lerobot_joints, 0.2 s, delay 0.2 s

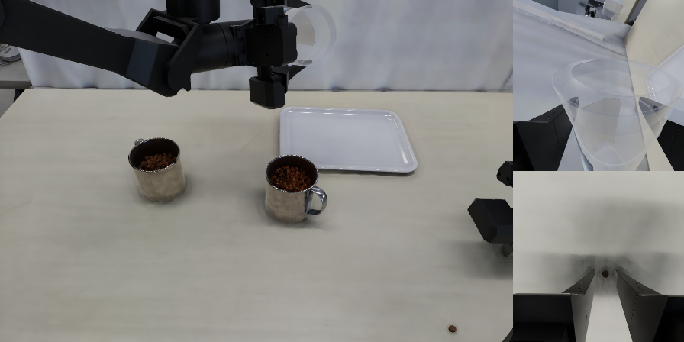R joints -31 90 44 -45 0 -30, 195 -420 13, -1 2 -100, -2 -100 -2, 23. L joints -37 113 77 30 23 74, 428 -101 241, 50 -86 -11, -32 -7 -94, 69. Camera -82 -20 465, 70 -2 -71, -2 -100 1
{"right_j1.pos": -31.2, "right_j2.pos": 89.9, "right_j3.pos": 44.1, "right_j4.pos": -45.5, "right_j5.pos": -0.5, "right_j6.pos": -30.1, "right_grip.pos": 27, "left_j1.pos": -36.9, "left_j2.pos": 113.5, "left_j3.pos": 76.9, "left_j4.pos": 30.0, "left_j5.pos": 22.5, "left_j6.pos": 74.1, "left_grip.pos": 80}

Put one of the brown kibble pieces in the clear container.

{"right_j1.pos": -31.2, "right_j2.pos": 89.9, "right_j3.pos": 44.4, "right_j4.pos": -45.8, "right_j5.pos": -0.5, "right_j6.pos": -30.1, "right_grip.pos": 1, "left_j1.pos": -36.9, "left_j2.pos": 113.5, "left_j3.pos": 76.9, "left_j4.pos": 30.0, "left_j5.pos": 22.5, "left_j6.pos": 74.1, "left_grip.pos": 58}
